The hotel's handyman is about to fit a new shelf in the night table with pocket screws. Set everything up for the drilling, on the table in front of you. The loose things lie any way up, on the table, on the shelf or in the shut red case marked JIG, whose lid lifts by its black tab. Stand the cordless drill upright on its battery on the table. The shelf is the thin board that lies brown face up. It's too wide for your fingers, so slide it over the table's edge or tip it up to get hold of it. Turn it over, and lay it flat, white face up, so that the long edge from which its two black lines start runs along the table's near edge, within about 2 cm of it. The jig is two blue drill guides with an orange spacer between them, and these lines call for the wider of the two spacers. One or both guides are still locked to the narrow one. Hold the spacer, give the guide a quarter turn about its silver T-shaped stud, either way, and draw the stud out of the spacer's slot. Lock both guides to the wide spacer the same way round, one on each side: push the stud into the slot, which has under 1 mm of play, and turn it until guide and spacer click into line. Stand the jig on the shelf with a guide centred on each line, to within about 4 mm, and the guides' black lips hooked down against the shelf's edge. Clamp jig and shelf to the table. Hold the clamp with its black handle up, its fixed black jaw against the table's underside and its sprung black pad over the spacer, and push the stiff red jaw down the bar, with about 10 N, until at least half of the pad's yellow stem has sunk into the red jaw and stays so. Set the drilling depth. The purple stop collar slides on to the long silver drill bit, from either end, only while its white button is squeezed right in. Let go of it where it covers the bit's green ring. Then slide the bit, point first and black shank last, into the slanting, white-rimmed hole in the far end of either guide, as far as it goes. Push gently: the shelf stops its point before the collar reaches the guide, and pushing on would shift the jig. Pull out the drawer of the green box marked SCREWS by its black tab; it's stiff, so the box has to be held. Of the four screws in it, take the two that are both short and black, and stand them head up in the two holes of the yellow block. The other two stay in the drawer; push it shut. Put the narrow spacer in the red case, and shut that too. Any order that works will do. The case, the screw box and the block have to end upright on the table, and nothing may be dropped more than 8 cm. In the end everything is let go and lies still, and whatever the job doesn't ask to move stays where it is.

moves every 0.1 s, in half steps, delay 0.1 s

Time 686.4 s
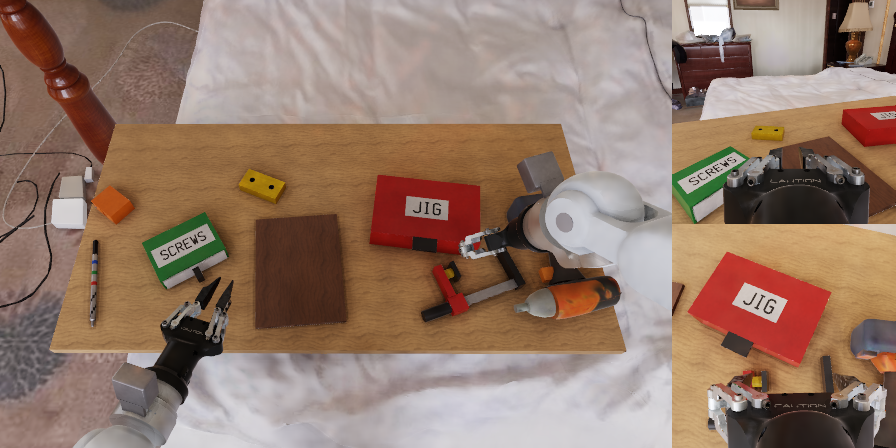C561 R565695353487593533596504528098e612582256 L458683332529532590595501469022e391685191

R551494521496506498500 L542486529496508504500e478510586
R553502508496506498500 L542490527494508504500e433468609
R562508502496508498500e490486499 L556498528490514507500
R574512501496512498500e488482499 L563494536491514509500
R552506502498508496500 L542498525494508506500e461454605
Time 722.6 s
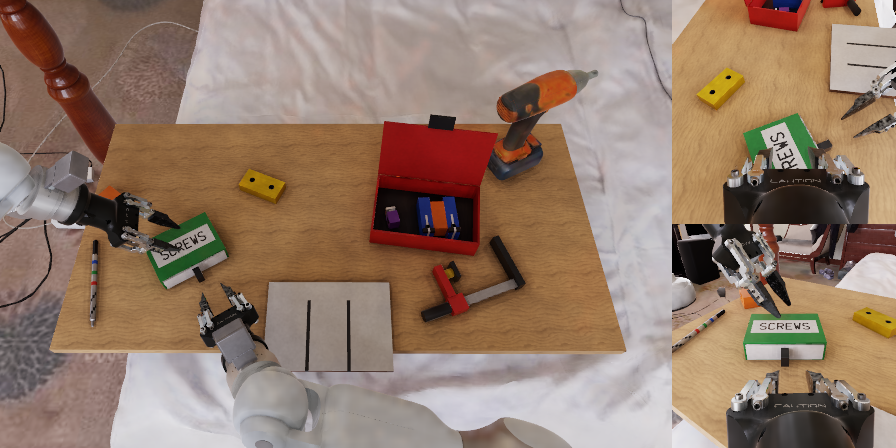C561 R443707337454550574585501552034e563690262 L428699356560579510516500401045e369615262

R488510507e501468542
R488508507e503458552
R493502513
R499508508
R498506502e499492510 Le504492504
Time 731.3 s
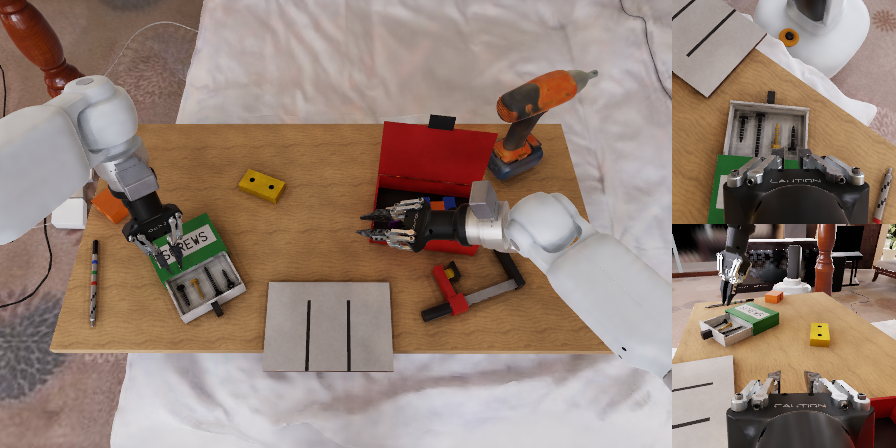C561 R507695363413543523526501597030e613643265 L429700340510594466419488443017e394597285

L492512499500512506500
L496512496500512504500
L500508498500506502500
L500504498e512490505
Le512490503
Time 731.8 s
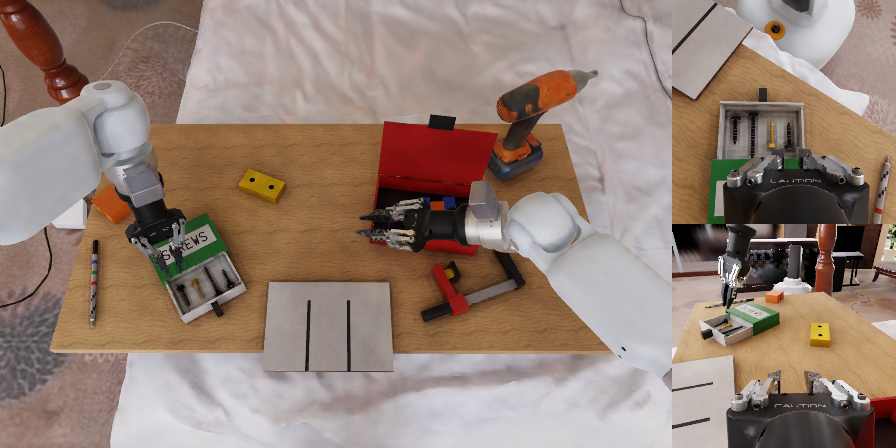C561 R507695363413543523526501597030e613643265 L428702340506594466416487448017e397596287

hold
hold
hold
L504516494
L507532485
L507542478
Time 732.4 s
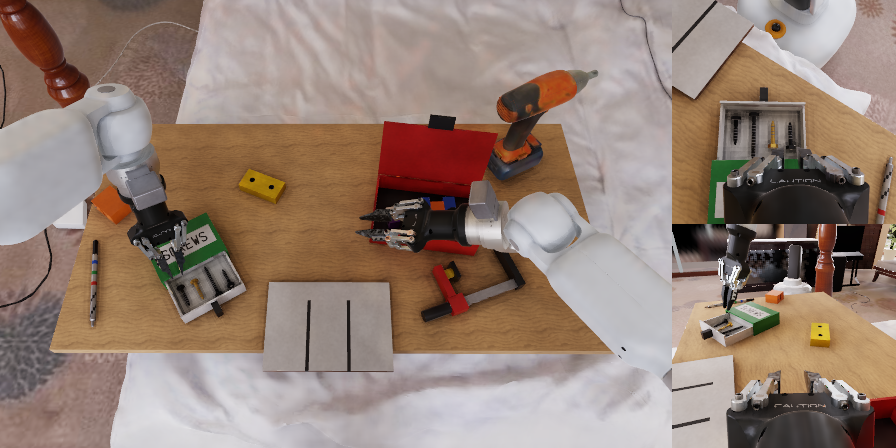C561 R507695363413543523526501597030e613643265 L429705340506594467415487448017e398595287

L504544476
L501532482
L497520488
L496510496500498502484
L496506498498498502484
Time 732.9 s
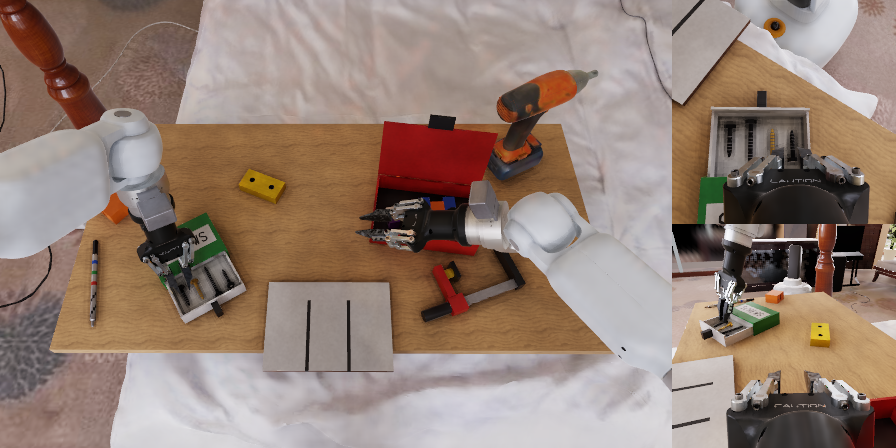C561 R507695363413543523526501597030e613643265 L429712336505594467416486448009e397597287

L498504498498498500492
hold
hold
hold
L500462500
L500422500
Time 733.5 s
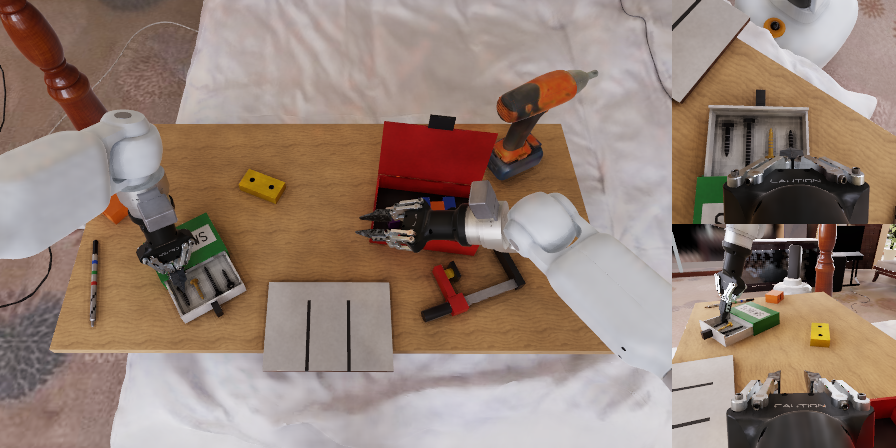C561 R507695363413543523526501597030e613643265 L429710335505593465416485448000e397595286

L509408519514510499500
L518418531524520500500
L526432532526526500500
L526444536526526500500
L526456534526526502500
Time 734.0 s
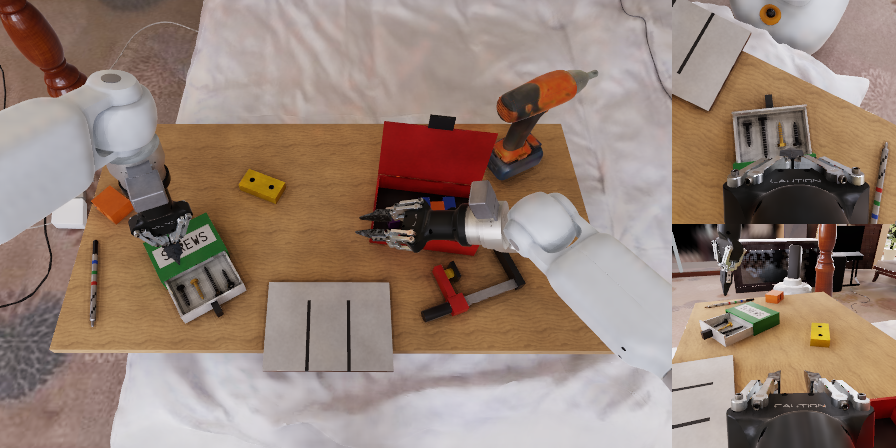C561 R507695363413543523526501597030e613643265 L433691343500598482409493460000e395586281

L528462536528526504500
L530470536528526504500
L528474536528526504500
L530478536528524504500
L532482536528522506500
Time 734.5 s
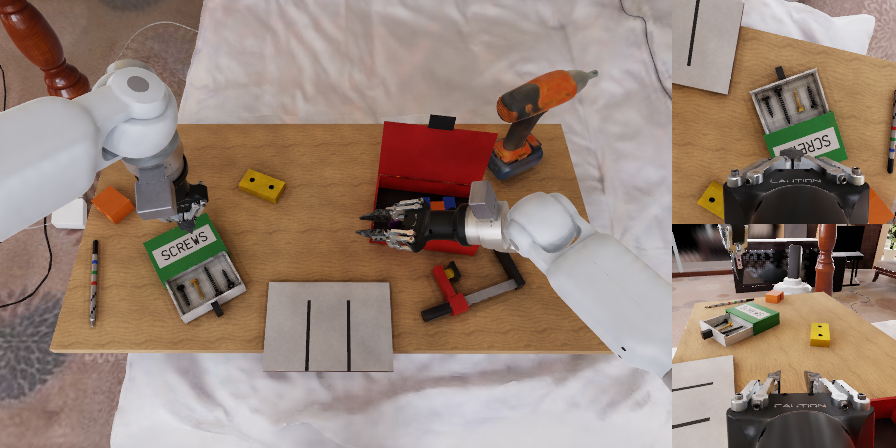C561 R507695363413543523526501597030e613643265 L439684354494599510402496481000e393582277

L533486538530522506500
L533490540532520506500
L533494540532516506500
L535498540532516506500
L535508540532514506500
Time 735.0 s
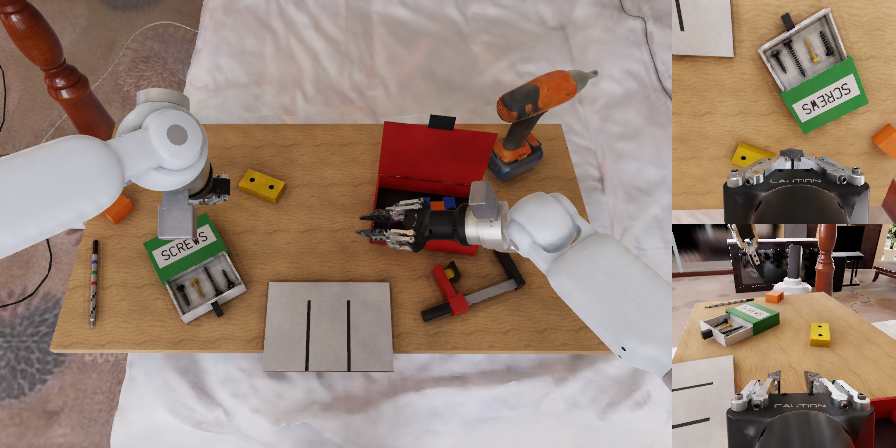C561 R507695363413543523526501597030e613643265 L446681367491591542400492496000e392583276

L535514540532512506500
L537520540534510504500e497536520
L539524539534508502500e500542526
L537534538534506496500
L537536542536504496500
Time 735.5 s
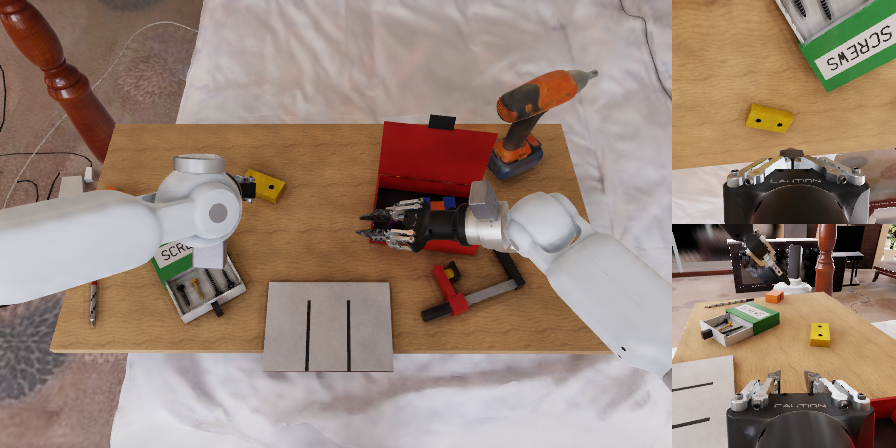C561 R507695363413543523526501597030e613643265 L455684380494570571400492500000e393590282

L534550536532504496500
L530552530526504494500
L518544523518502495500
L513534519516502497500
L511528517514502497500
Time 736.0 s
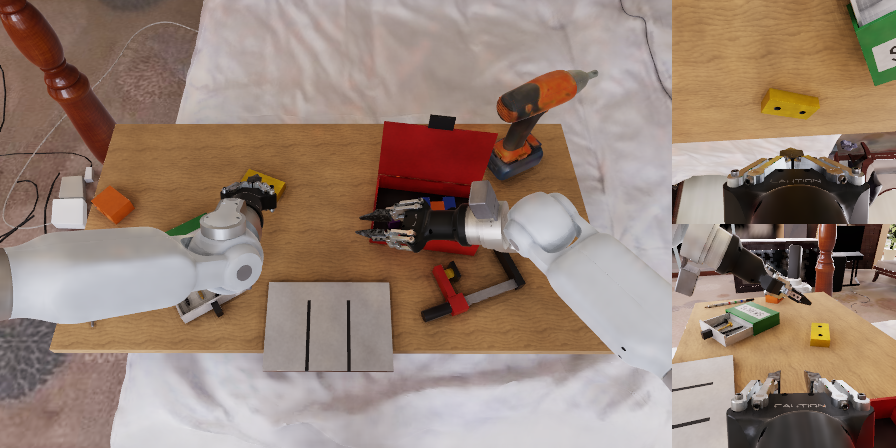C561 R507695363413543523526501597030e613643265 L462693388499552586400496501000e398601289

L509530513510500497500
L507522514508500497500
L507518510506502500500e503532508
L505514508506500500500e498530504
L503512508506498498500
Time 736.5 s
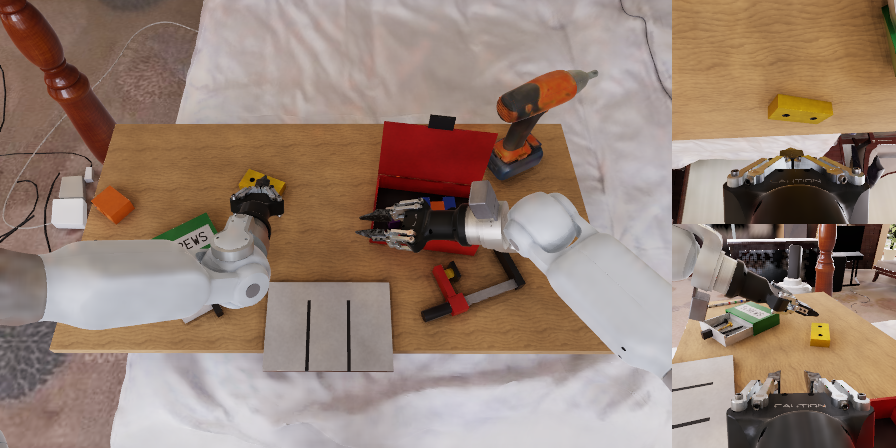C561 R507695363413543523526501597030e613643265 L464699391500546589400498501000e400608292

L505510510506500498500
L507510508
L504510506504500500500
L504504504e492522499
Le490518497
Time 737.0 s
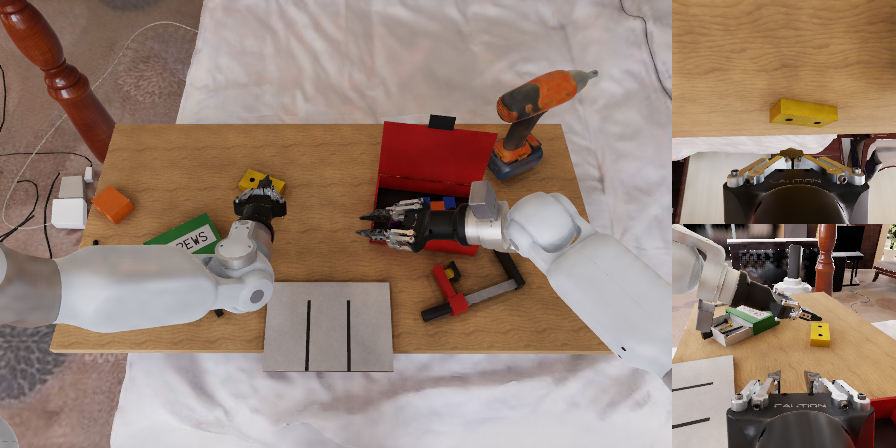C561 R507695363413543523526501597030e613643265 L465702392501542591400498501000e401612293

hold
L498496502
L496498502
hold
hold
hold
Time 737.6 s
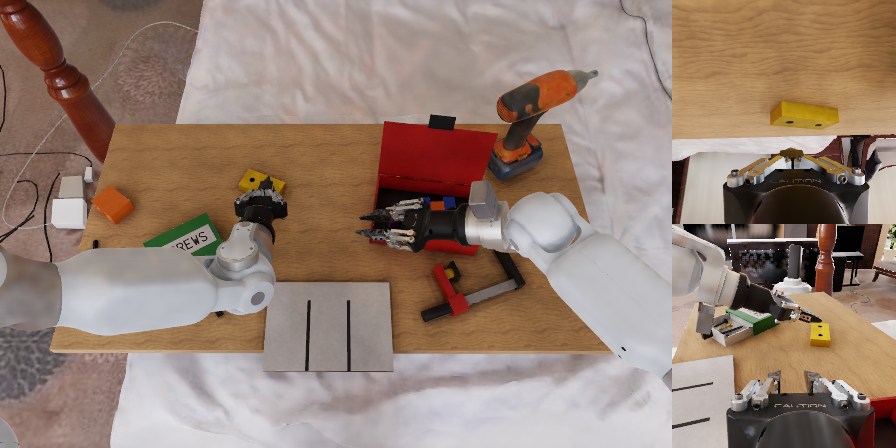C561 R507695363413543523526501597030e613643265 L465702392500542591400499501000e399612292

hold
L487468481484500503516
L474436464468498508516
L474412464468498506513
L477430457468498506500
L469452456466498506500
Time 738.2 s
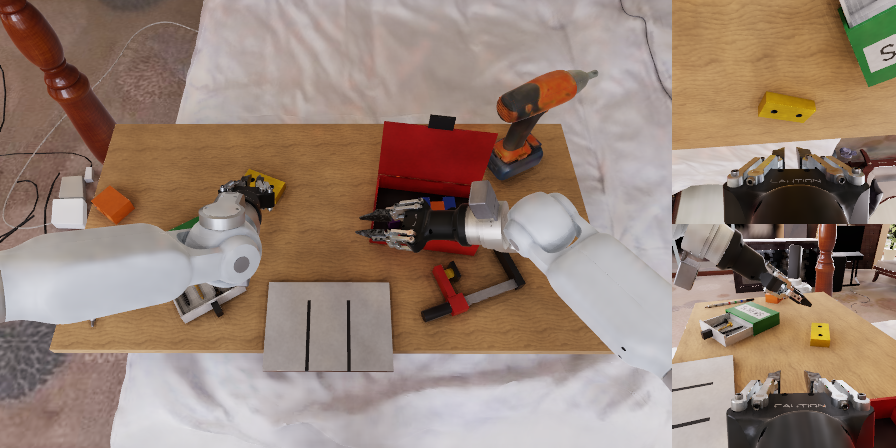C561 R507695363413543523526501597030e613643265 L458691384495564577400492500016e393601286

L471458458466498504500
L467466460466496500500e478480473
L468470464466494500500e483488479
L466480464466490496500
L470482464468490494500
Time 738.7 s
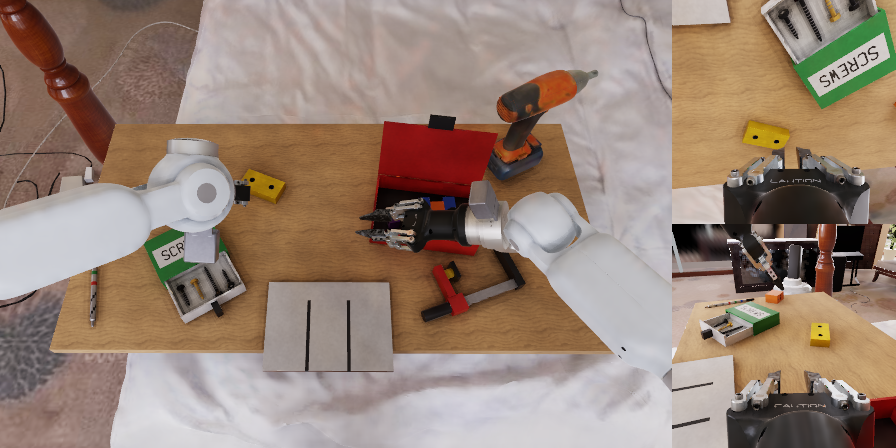C561 R507695363413543523526501597030e613643265 L450685371492586550400491499016e388594279

L464488464468488494500
L466492466470486494500
L468498468470484494500
L468506466470482494500
L468510468472480494500
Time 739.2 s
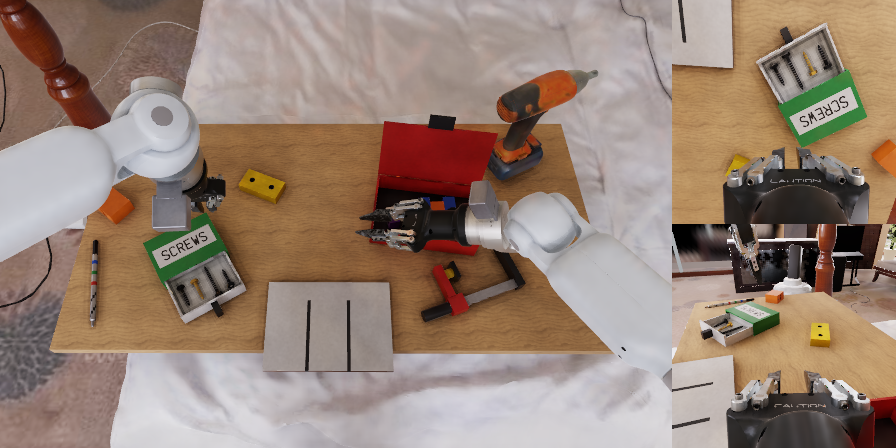C561 R507695363413543523526501597030e613643265 L442684360493598520401496488016e389591278

L468512468472478494500
L470518468472476494500
L472524468472476496500
L472530468472476496500
L472532468474476496500e521498517
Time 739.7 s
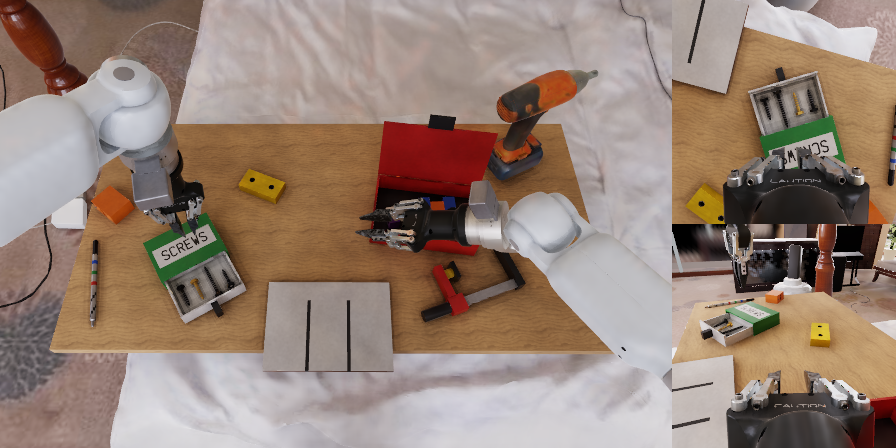C561 R507695363413543523526501597030e613643265 L435689350498600492405496468016e391592281

L472540470474476498500e523500518
L472538476478480501500
L481532483484484501500
L487528485486488501500
L491524489490490501500e519500513
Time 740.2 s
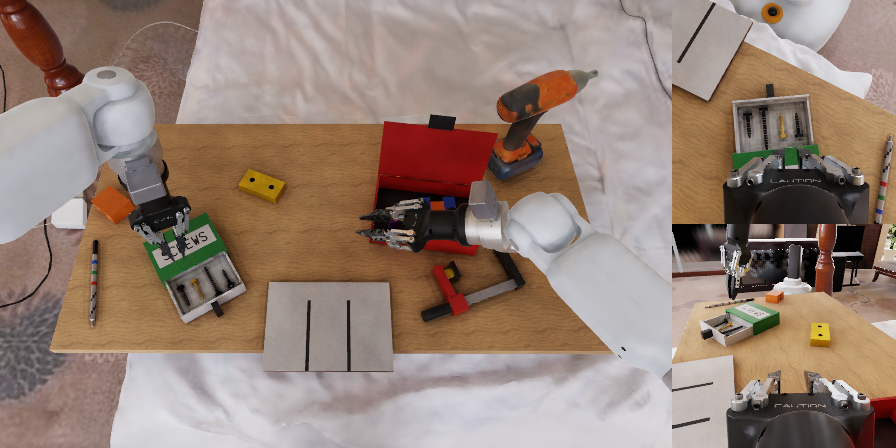C561 R507695363413543523526501597030e613643265 L429697344503597474412490454016e395594284

L493520490492492501500e519496511
L489514491492494503500
L494512494494494500500
L495516492494494500500
L495514492494496500500
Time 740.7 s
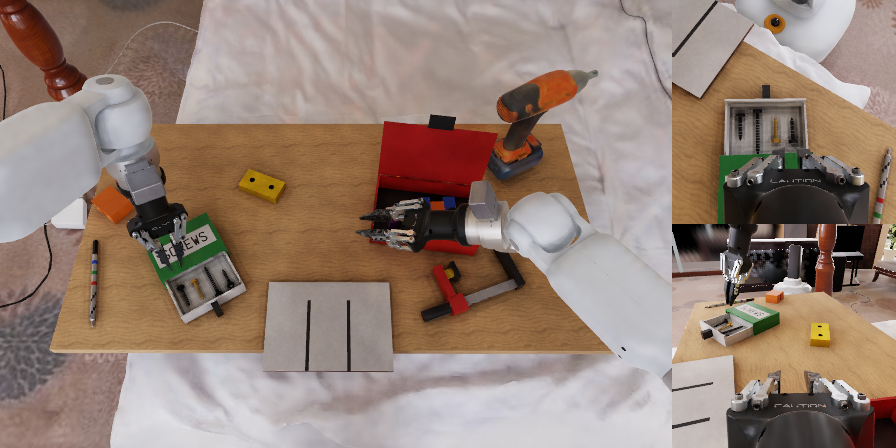C561 R507695363413543523526501597030e613643265 L428701342505595469415488449016e397595287

L495514492494496500500e517496509
L500510494e517490509
L496502498
hold
hold
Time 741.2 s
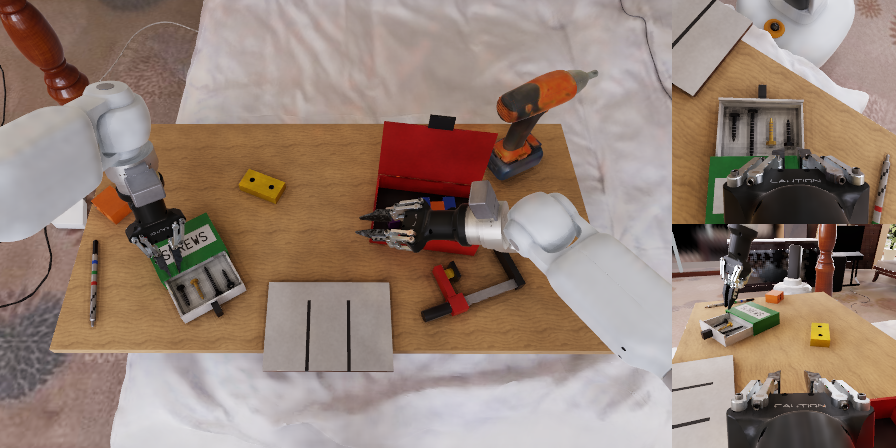C561 R507695363413543523526501597030e613643265 L427703341505594466416486448016e399595288

hold
L505518492
L509536481
L508548471498498500500
L506550470
L503536478
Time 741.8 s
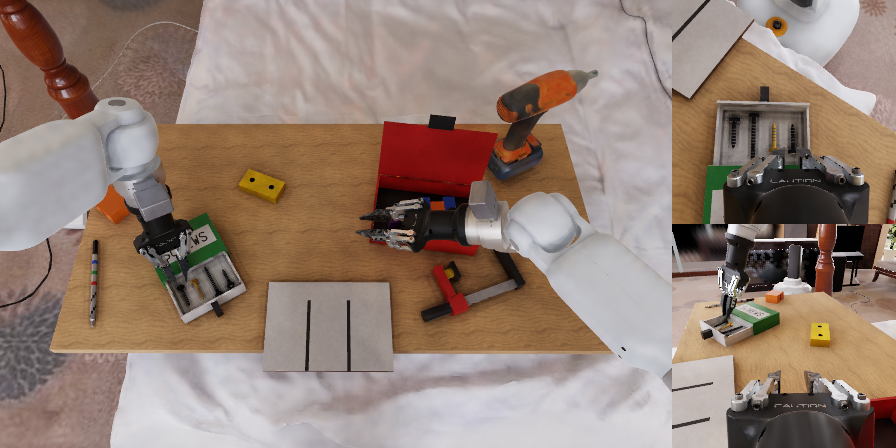C561 R507695363413543523526501597030e613643265 L429711338506594467416486447016e398596288

L501522486
L498510494498500500485
L498506496498500500485
L498504498500500500492
hold
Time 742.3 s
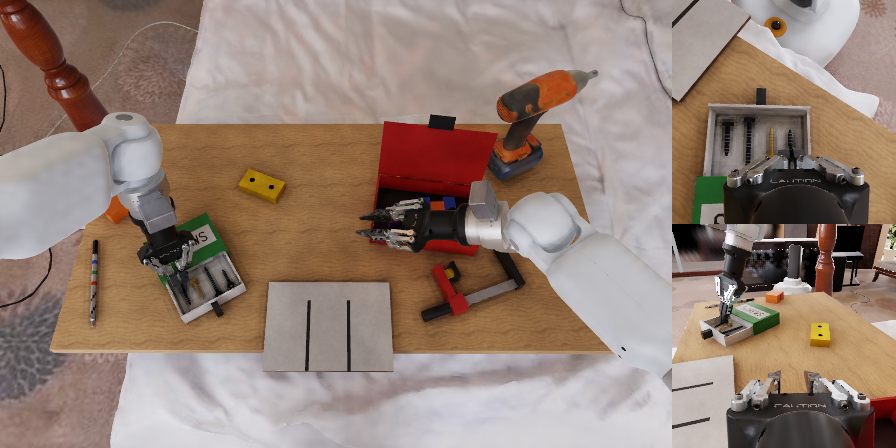C561 R507695363413543523526501597030e613643265 L429713336506594466416486447005e398597288

hold
hold
L500476498
L500450498
L500436504
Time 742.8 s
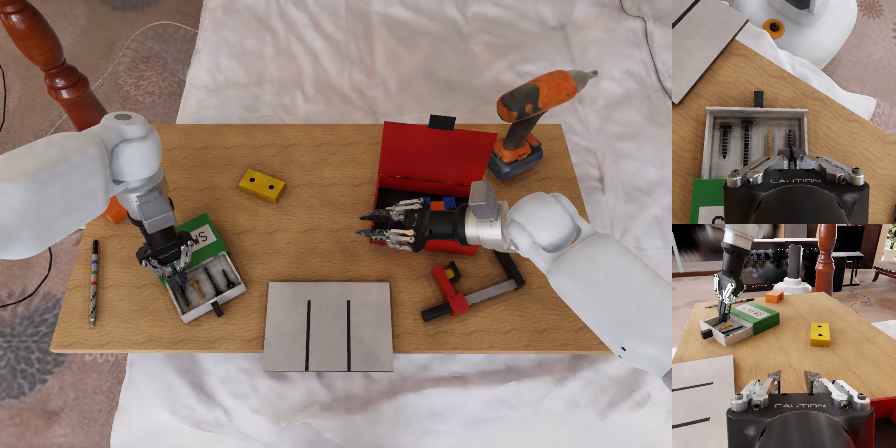C561 R507695363413543523526501597030e613643265 L429709335505594465416485448005e397596287

L500438504
L502464502
L502486502
hold
hold
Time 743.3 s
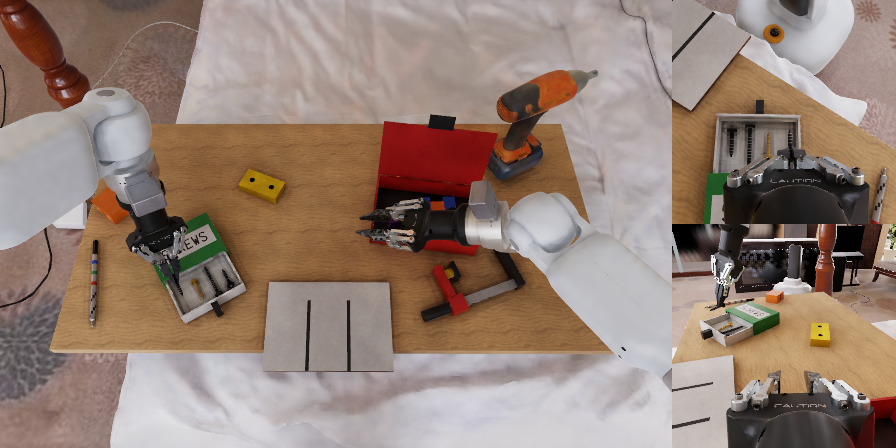C561 R507695363413543523526501597030e613643265 L429701336505594466416486448005e396590284

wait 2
L511476517512510501496
L520452533524522502496
L531440540528526500496
L528446536526526500496
L526460536526526502496
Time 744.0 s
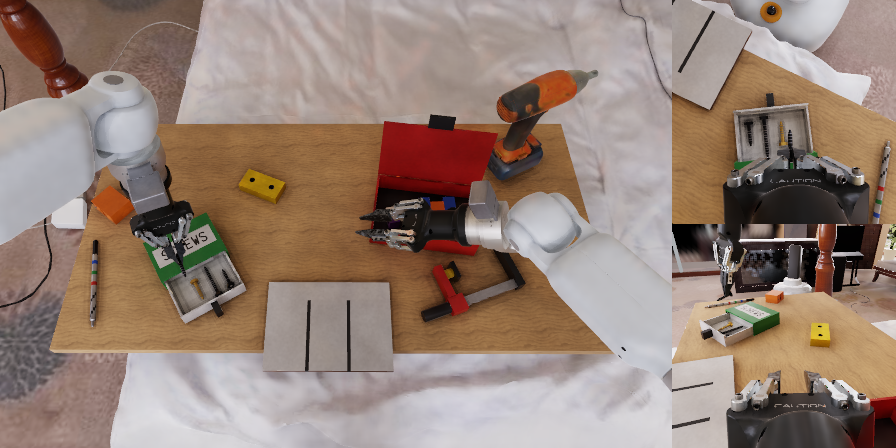C561 R507695363413543523526501597030e613643265 L433691344499599484409493460005e396585281

L528466536528526504496
L530472534526526504496
L530476536526526504496
L531480538528524506496
L531482538530522506496e483508493
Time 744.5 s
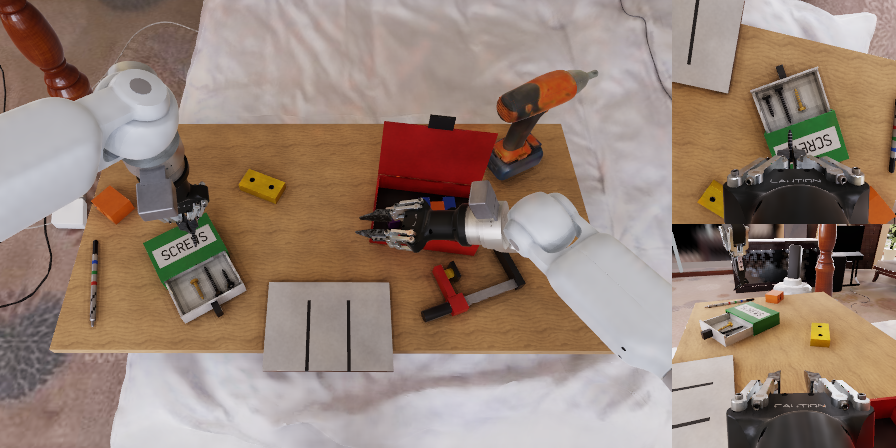C561 R507695363413543523526501597030e613643265 L439684355493599511402495481005e394581277

L533488540530522506496e484514497
L537494540528520506496
L537500538530518506496
L537502540532516506496
L537510538532514506496
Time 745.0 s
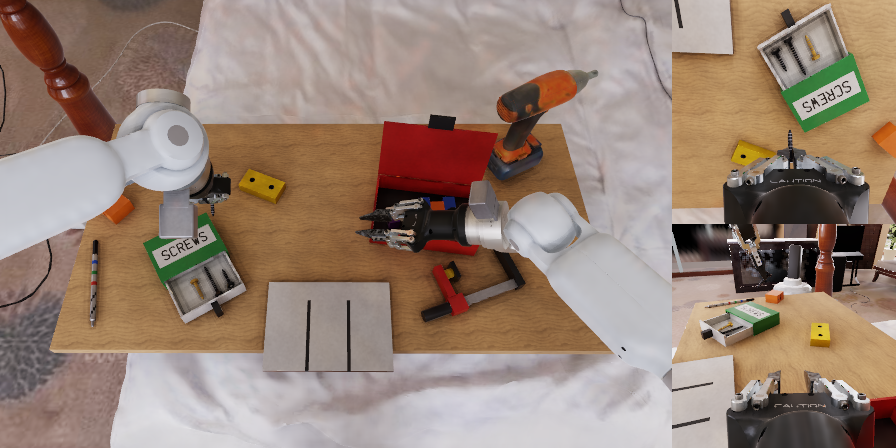C561 R507695363413543523526501597030e613643265 L446681367491590542400493495005e392583277

L537514542532512506496
L537522540532510504496
L537526542534508502496e508536528
L537536540534506498496e508546532
L541540539532504496496
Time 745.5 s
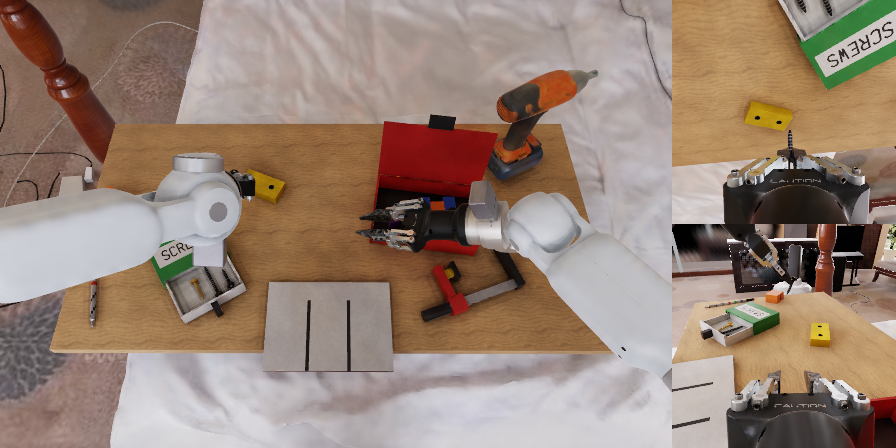C561 R507695363413543523526501597030e613643265 L455685381493570571400492499005e394590282

L537548540532504496496
L530552534528504496496
L518546523518502497496
L515536519514502497496
L513530519512502497496
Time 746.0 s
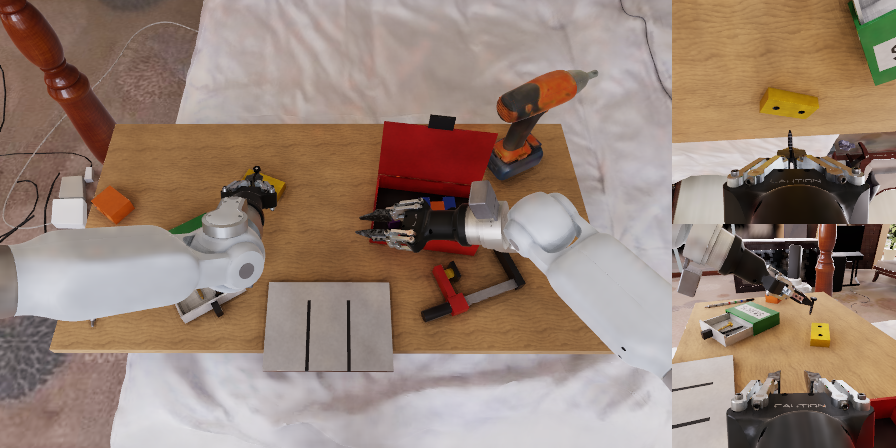C561 R507695363413543523526501597030e613643265 L461693389498552585400496499006e399601289

L511532513508502497496e507538514
L511524511508502497496e503536510
L509518509508502497496
L505514508506500500496
L507514508504500500496
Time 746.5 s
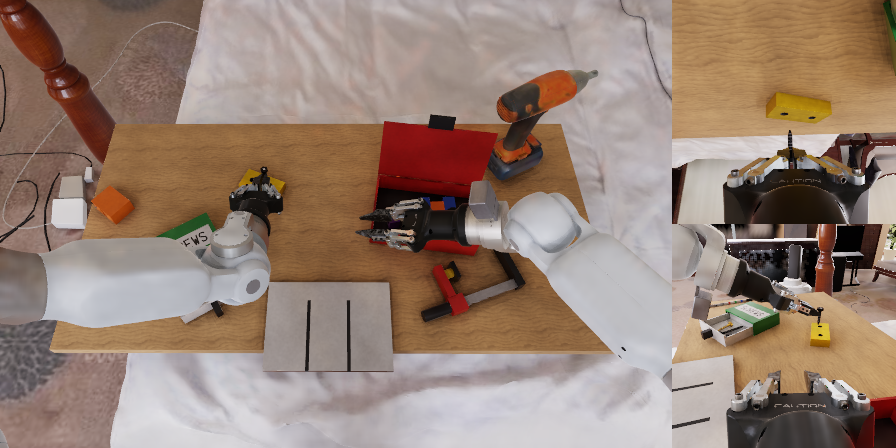C561 R507695363413543523526501597030e613643265 L463699392499546589400498500006e400608292

L509514507506502500496
L507514508506502500496e498530504
L506516504e494530500
L502508502
hold
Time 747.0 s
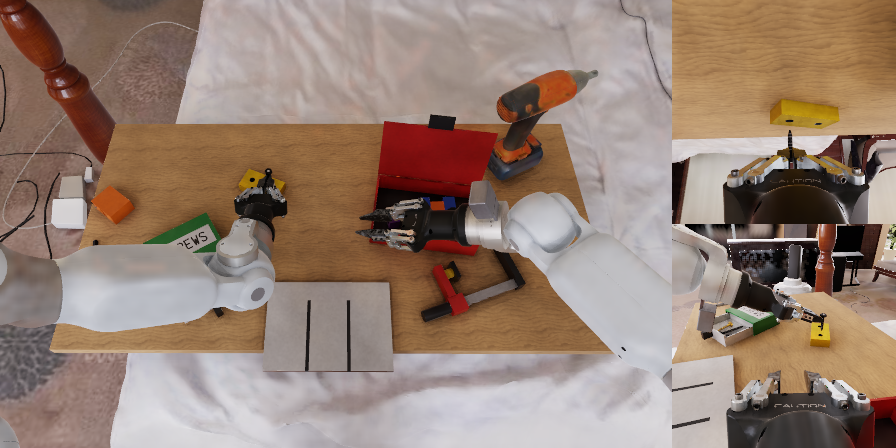C561 R507695363413543523526501597030e613643265 L465702393500543590400499501006e401613293

hold
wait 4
L500510498
L500518496
L502524496
L502524498e496530500
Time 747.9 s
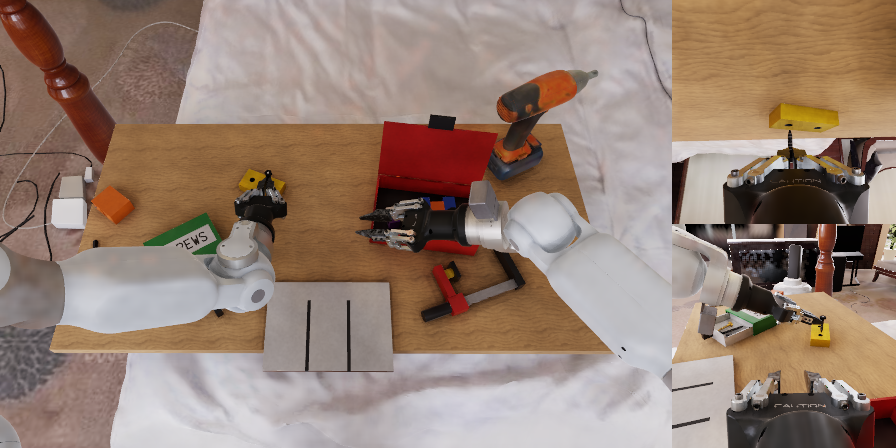C561 R507695363413543523526501597030e613643265 L464704393500543590400499501006e401615293

L504522500e494532498
L500522500
L500512500500500498522
L500504500500500498522
L502500500500500500517
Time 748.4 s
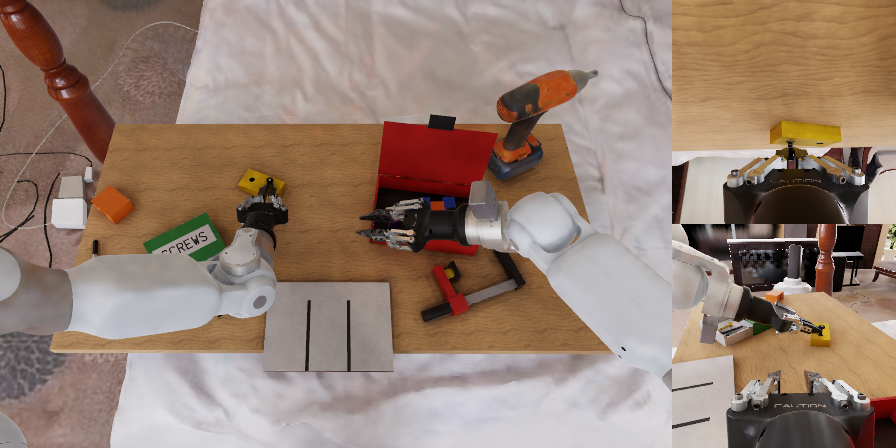C561 R507695363413543523526501597030e613643265 L465708393501543590400499501022e400619293

L502500500500500500505
hold
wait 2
L500478476
L501456454
L496438438494496494490e450474465
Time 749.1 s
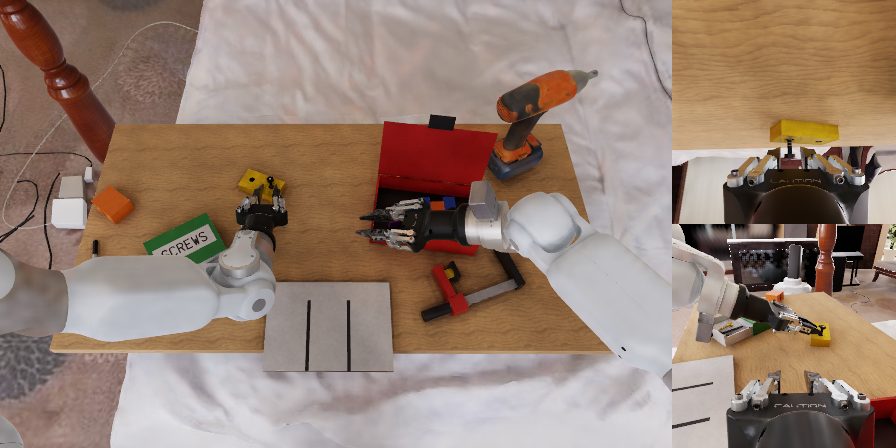C561 R507695363413543523526501597030e613643265 L464704389500543590400499500026e397617291

L489436431485492489490e439474456
L483446433477486482493
L482458437475484480500
L480470441475484482500
L478480439473482482500
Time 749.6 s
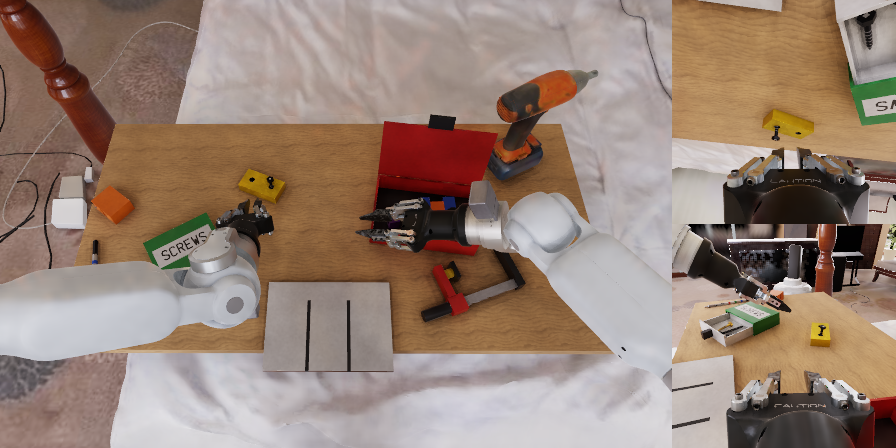C561 R507695363413543523526501597030e613643265 L458695371496562578402511486017e385611281

L478488441473482480500
L476492441475484480500e459512459
L474500442475482482500e461516461
L476508439473482480500
L478514443475484482500
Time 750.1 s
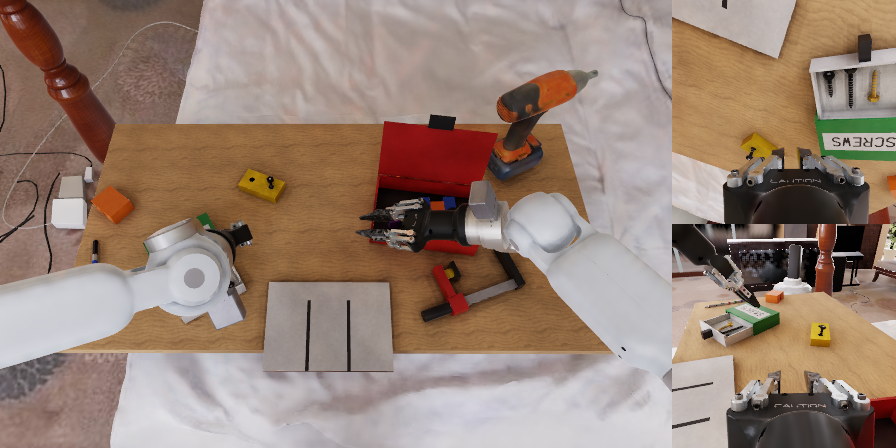C561 R507695363413543523526501597030e613643265 L452695355497581559409522465017e376612272

L477516451479484485500
L483514463483490489500
L488516473487492491500
L489516479489492493500
L491516481492494495500
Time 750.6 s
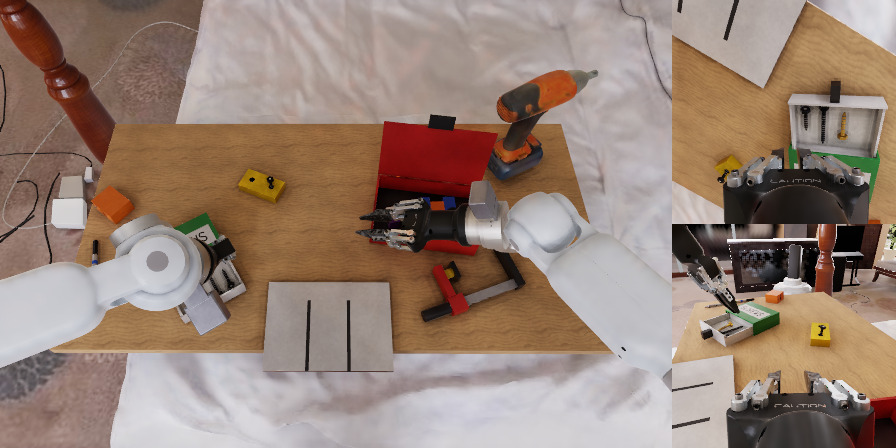C561 R507695363413543523526501597030e613643265 L448699346500589546416525452017e371614266

L491514485494496496500
L493512486494496496500
L495510488494498496500
L495510490494498496500
L493510490494496496500
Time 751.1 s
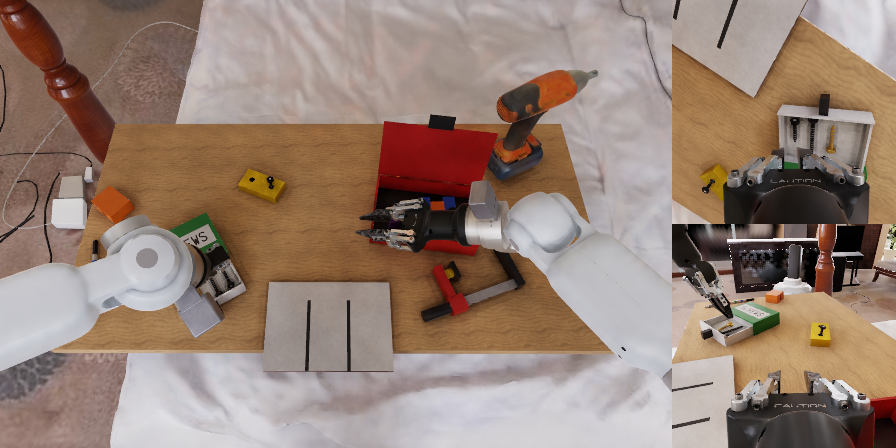C561 R507695363413543523526501597030e613643265 L447702343502591541418525449017e370615264

L495508490496496496500
L498504494
hold
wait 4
L506522498
L514544495
